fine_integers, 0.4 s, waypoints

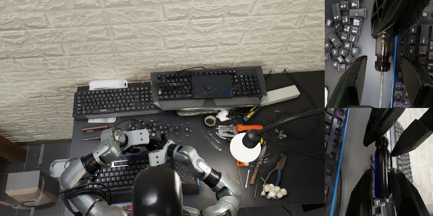R 298 59 94, 41 82 -40, 65 5 76, 18. L 293 97 100, 17 -39 -91, -98 -10 -15, 39. Camera -49 -10 1014, 48 1 -88, -2 -100 -2
29818,5902,9394,-12944,-22185,-16741,1796,29258,9682,10035,21283,-19862,5980,3932

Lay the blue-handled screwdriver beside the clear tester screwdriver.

29819,5899,9392,-12967,-22173,-16761,0,29491,9458,9772,21294,-19981,6271,3052
